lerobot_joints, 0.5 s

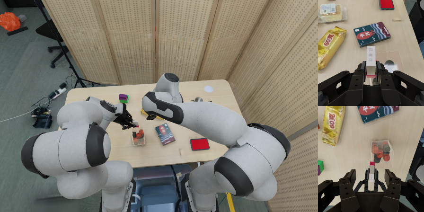R joints 21 -18 14 -145 31 135 55, 350 63 276, -2 35 -94, -100 -8 -1, 53. L joints 1 -15 5 -162 -53 128 89, 338 162 167, 1 -65 -76, -100 -4 3, 17. Camera -154 20 1131, 55 -2 -84, -1 -100 2
{"right_j1.pos": 21.3, "right_j2.pos": -18.0, "right_j3.pos": 14.3, "right_j4.pos": -145.5, "right_j5.pos": 31.1, "right_j6.pos": 135.1, "right_j7.pos": 54.9, "right_grip.pos": 62, "left_j1.pos": 1.2, "left_j2.pos": -14.6, "left_j3.pos": 4.6, "left_j4.pos": -161.7, "left_j5.pos": -53.4, "left_j6.pos": 128.1, "left_j7.pos": 89.2, "left_grip.pos": 20}

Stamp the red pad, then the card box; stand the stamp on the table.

{"right_j1.pos": 22.3, "right_j2.pos": -14.1, "right_j3.pos": 15.3, "right_j4.pos": -143.1, "right_j5.pos": 33.1, "right_j6.pos": 136.9, "right_j7.pos": 55.7, "right_grip.pos": 62, "left_j1.pos": -1.3, "left_j2.pos": -16.0, "left_j3.pos": 3.0, "left_j4.pos": -161.5, "left_j5.pos": -59.3, "left_j6.pos": 128.9, "left_j7.pos": 88.2, "left_grip.pos": 0}
